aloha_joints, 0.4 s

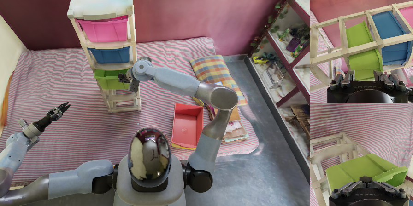R joints -107 -75 104 87 17 12 -48, 522 182 514, 40 52 -75, -5 84 55, 0. L joints 28 29 41 -93 -142 37 70, 397 474 454, 76 -65 0, -17 -20 97, 43. Camera -111 -1 1313, 52 -3 -86, -1 -100 2
[0.491, 0.498, 0.718, -1.620, -2.486, 0.638, 1.215, 0.41, -1.874, -1.313, 1.816, 1.511, 0.304, 0.205, -0.831, 0.00]

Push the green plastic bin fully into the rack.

[0.491, 0.498, 0.718, -1.620, -2.486, 0.638, 1.215, 0.42, -1.908, -1.326, 1.829, 1.459, 0.279, 0.228, -0.843, 0.00]
